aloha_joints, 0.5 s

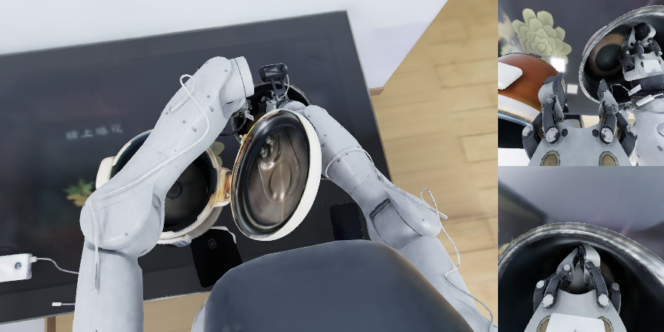R joints -33 -77 35 -50 -28 16 29, 656 -86 82, 68 28 -67, 17 -96 -23, 0. L joints 0 -91 -2 -40 -6 49 -69, 562 22 188, 14 -2 -99, 17 -99 5, 58. Camera 189 33 1027, 27 -4 -96, -15 -99 0
[0.001, -1.592, -0.040, -0.700, -0.096, 0.851, -1.201, 0.48, -0.570, -1.338, 0.612, -0.869, -0.497, 0.272, 0.507, 0.00]

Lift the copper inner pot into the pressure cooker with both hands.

[0.001, -1.592, -0.040, -0.700, -0.096, 0.851, -1.201, 0.48, -0.560, -1.316, 0.610, -0.912, -0.490, 0.295, 0.567, 0.00]
